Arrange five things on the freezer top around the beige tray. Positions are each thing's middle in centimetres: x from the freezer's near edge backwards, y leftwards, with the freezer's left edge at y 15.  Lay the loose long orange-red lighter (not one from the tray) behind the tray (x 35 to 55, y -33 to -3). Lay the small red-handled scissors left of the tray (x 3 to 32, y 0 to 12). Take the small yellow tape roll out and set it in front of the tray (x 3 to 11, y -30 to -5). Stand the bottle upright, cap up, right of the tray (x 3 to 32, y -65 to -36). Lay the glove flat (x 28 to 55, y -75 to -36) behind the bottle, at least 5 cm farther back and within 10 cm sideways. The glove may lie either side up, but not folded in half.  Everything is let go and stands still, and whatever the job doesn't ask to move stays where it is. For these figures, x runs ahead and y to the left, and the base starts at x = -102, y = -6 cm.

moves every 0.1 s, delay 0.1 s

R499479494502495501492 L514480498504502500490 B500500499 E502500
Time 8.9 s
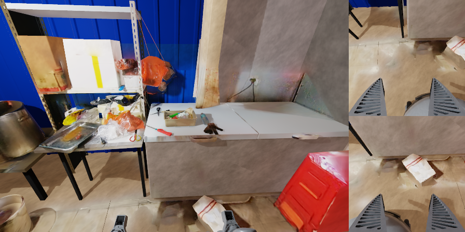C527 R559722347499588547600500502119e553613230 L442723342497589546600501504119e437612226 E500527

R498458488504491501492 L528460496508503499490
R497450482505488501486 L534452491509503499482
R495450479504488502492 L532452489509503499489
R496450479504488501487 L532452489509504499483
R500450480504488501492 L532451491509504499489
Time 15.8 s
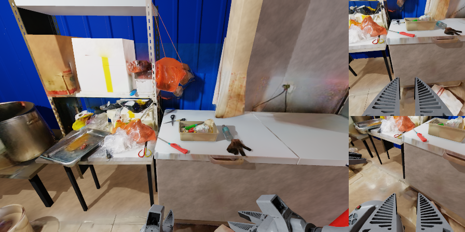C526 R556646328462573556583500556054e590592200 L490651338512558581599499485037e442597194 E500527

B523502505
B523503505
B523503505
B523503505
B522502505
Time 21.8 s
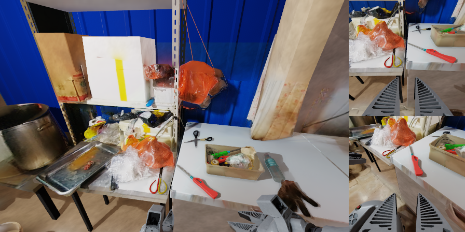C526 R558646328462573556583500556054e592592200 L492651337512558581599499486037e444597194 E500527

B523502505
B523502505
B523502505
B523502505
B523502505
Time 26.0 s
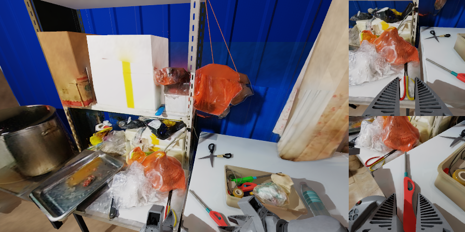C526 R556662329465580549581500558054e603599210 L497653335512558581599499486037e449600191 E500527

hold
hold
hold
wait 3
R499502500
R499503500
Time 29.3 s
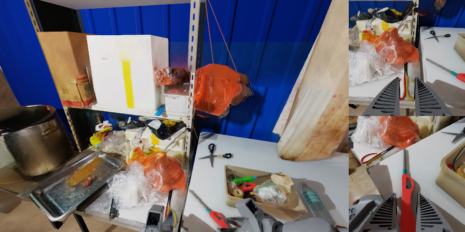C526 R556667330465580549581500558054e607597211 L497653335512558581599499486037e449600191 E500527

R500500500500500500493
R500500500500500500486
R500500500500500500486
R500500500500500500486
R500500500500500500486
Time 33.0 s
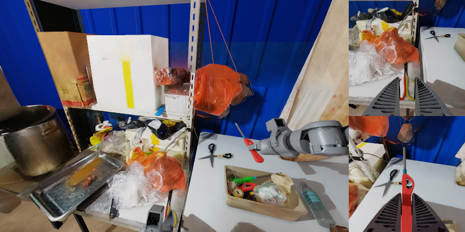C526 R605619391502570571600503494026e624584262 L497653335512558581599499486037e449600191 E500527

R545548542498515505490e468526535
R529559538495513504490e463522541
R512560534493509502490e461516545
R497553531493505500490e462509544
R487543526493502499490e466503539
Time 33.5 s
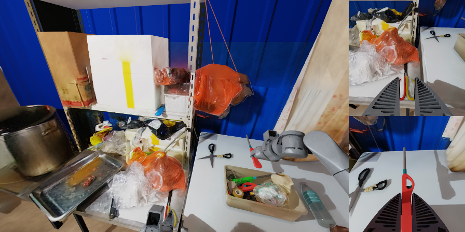C526 R618651409515578561596503473026e608594278 L497653335512558581599499486037e449600191 E500527

R485530521494501499490e472500532
R489515514497500499490e482498521
R494504507e492499508
R498501502
hold
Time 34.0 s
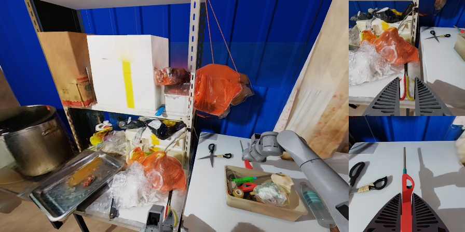C526 R614657414516580558596501473026e600594286 L497653335512558581599499486037e449600191 E500527

hold
hold
R500507499
R499513499
R500516499
R501511499
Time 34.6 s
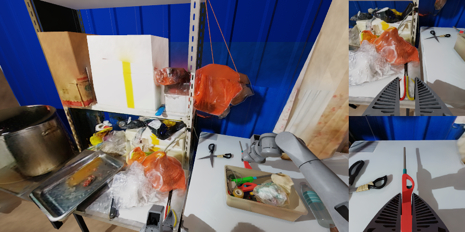C526 R614660414516580558596500473026e599595286 L497653335512558581599499486037e449600191 E500527

R501511499
R501514500
R501517499
R501511499
R501507499
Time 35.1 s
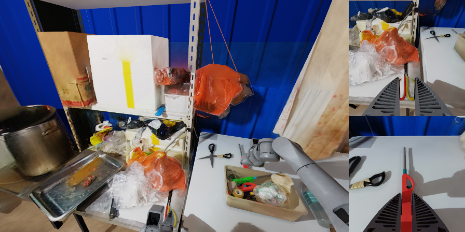C526 R614666414516580558596500473026e599596285 L497653335512558581599499486037e449600191 E500527

R500505499
R500504499500500500529
R500502499500500500529
R501501500500500500520
hold
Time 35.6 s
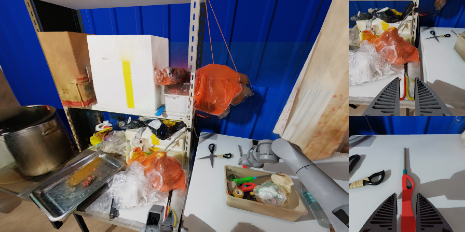C526 R614667414516580558596500473053e599596285 L497653335512558581599499486037e449600191 E500527

hold
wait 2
R501478500502500499500
R501456500504500498500
R496446493508501498500
R490449485510501497500
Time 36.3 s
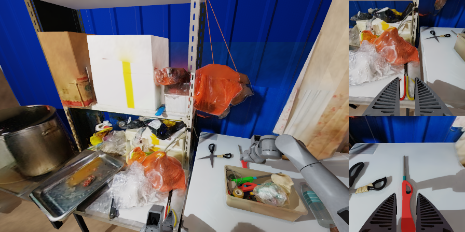C526 R614652414518575563596500472053e600598279 L497653335512558581599499486037e449600191 E500527

R481461472512502495500
R475468464515503495500
R472475458516503495500
R475476456516504495500
R485488472509503497500e486513457
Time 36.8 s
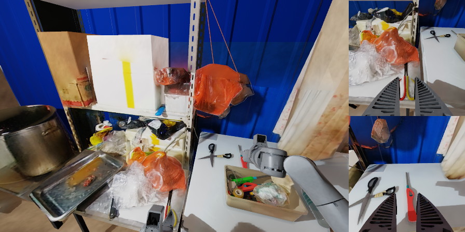C526 R604632398528553580595499467053e600607258 L497653335512558581599499486037e449600191 E500527

R494501487e489507484
R499503497
hold
R503499500
R503499500
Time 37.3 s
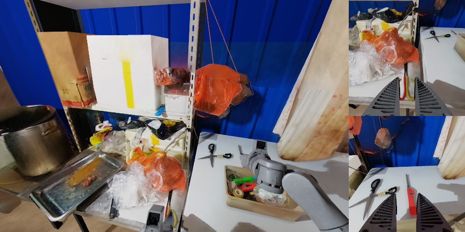C526 R602633395529552581594500467053e597609250 L497653335512558581599499486037e449600191 E500527

R502499500
hold
hold
R494502496500499500500e497502495
R476509486499495501500e486506484
R455517472498491501500e472511468
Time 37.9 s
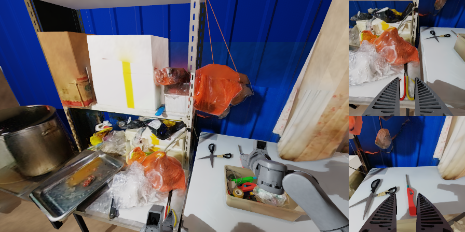C526 R600633393527551582595499469053e593610245 L497653335512558581599499486037e449600191 E500527

R443522457497490502500e460512454
R443523444496491503500e451507444
R454519436495494503500e447500440
R470516433493498503500e447493442
R485512437493501503500e452488450
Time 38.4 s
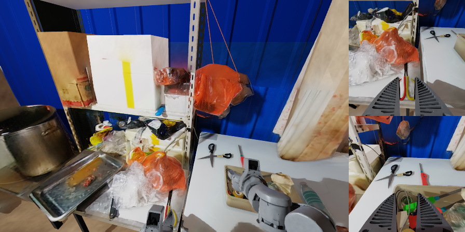C526 R578640367516556581598499481053e575612224 L497653335512558581599499486037e449600191 E500527

R495509448494502503500e461486461
R500506466496502502500e476489476
R500504484e489495490
R499502496
hold
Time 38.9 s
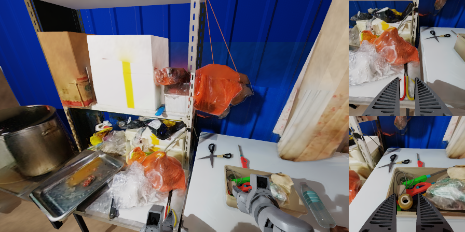C526 R579642353517561577598500479053e563608210 L497653335512558581599499486037e449600191 E500527

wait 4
R499505504
R499509507
R499508509
R499509507
R499512506
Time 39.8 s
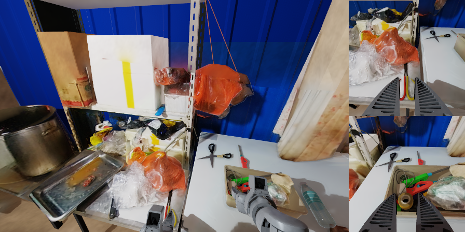C526 R579647355517562577598500479053e564609211 L497653335512558581599499486037e449600191 E500527

R499511504
R499508501
R499505500
R499502500500500500495e507500500
R499501501500500500495e506501501
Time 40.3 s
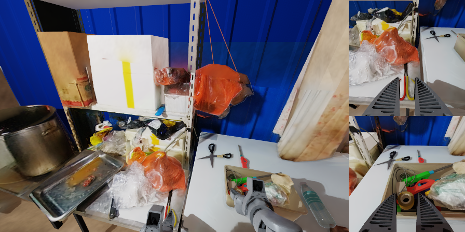C526 R579650355517562577598499479050e565609210 L497653335512558581599499486037e449600191 E500527

R498500501500500500492
R497499501500500501492
R498499501500500501492
R498499501500500501492
R500499501500500500495
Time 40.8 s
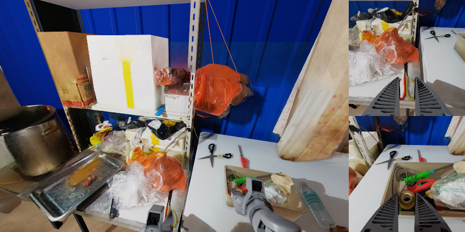C526 R578650355517562577598500479042e566609210 L497653335512558581599499486037e449600191 E500527

R500500500500500500495
R501480493500500500506
R501460486
R504458470
R504466459e503484466
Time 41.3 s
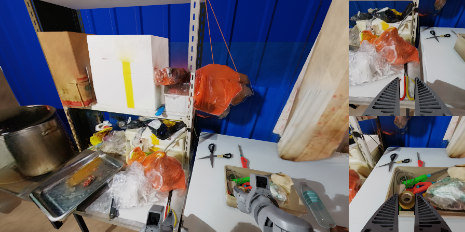C526 R579638350517561577598500479042e564608210 L497653335512558581599499486037e449600191 E500527

R503485469e507486472
R502498487
R502501498
hold
hold
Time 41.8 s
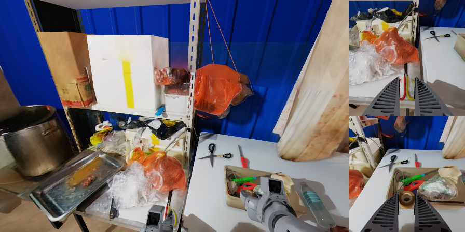C526 R580634343517562577598500479042e566604202 L497653335512558581599499486037e449600191 E500527

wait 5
R500505496
R500509492
R500513489
R499513490e517486478
R499513490e517485480
